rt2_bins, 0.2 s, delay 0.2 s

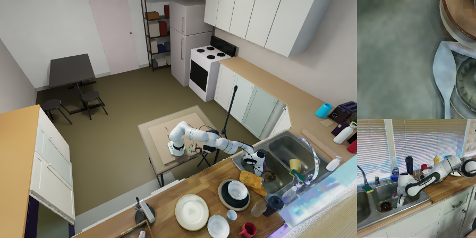R 560 576 -129, 0 19 -98, 82 -56 -11, 37. Camera 973 -524 1436, -64 34 -69, 47 88 0

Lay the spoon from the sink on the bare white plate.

0 128 128 127 128 128 128 133
